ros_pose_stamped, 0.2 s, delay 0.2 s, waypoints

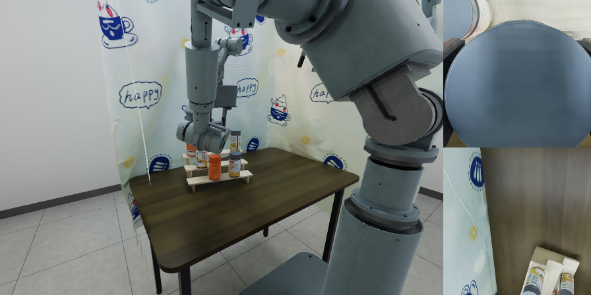R 378 -385 530, 30 4 -95, -95 4 -30, 88. L 397 151 267, 12 -3 -99, -23 -97 0, 51. Camera -303 570 430, 81 -51 -30, -54 -84 0
right_pose: {position: {x: 0.3783, y: -0.3848, z: 0.5299}, orientation: {x: -0.688, y: 0.710, z: -0.091, w: 0.122}}
right_gripper: {position: 0.0878}
left_pose: {position: {x: 0.3966, y: 0.1514, z: 0.2666}, orientation: {x: 0.991, y: -0.118, z: 0.059, w: 0.006}}
left_gripper: {position: 0.0507}

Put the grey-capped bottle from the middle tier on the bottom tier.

right_pose: {position: {x: 0.3783, y: -0.3848, z: 0.5302}, orientation: {x: -0.688, y: 0.710, z: -0.091, w: 0.122}}
left_pose: {position: {x: 0.3855, y: 0.1694, z: 0.2692}, orientation: {x: 0.991, y: -0.115, z: 0.062, w: 0.006}}
left_gripper: {position: 0.0424}
